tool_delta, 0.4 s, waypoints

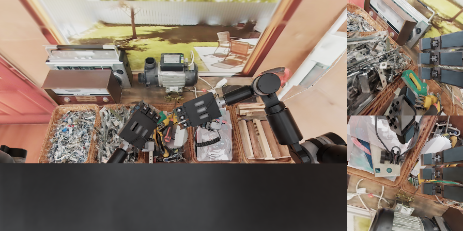R 117 699 319, 24 90 37, 92 -10 -37, 44, tips -112 -62 133, -109 -113 134, -85 -132 134, -63 -152 127. L -131 706 311, -39 84 37, -5 -42 90, 36, tips -112 66 131, -104 106 130, -80 126 131, -58 146 124. Base. Head 0 63. Camera 864, 1 89 46, 100 -1 0

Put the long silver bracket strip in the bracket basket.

R493494511499501497499t500500500i500500500m499499500r500500500 L485494506495500500499t500500500i500500500m500500500r500500500 B500500500 E500499
